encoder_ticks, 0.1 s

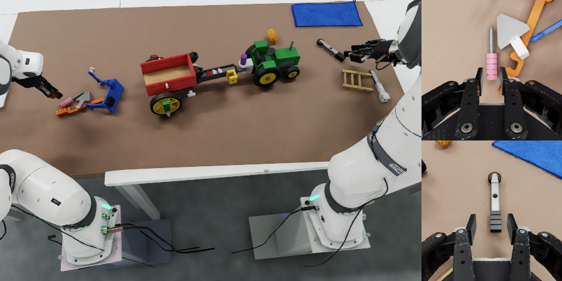R joints 4 8 -36 -136 84 129 -131, 541 -574 68, 62 47 -63, 59 -80 -2, 45. L joints -40 -35 58 -156 25 140 50, 394 526 78, 17 -18 -97, -75 -67 0, 26. Camera -235 17 914, 44 -3 -90, -6 -100 0
2096,2140,1639,497,3005,3518,554,45,1595,1650,2703,273,2327,3636,2622,26

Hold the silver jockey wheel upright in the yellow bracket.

2091,2201,1651,522,3041,3510,523,46,1595,1650,2703,273,2327,3636,2622,27
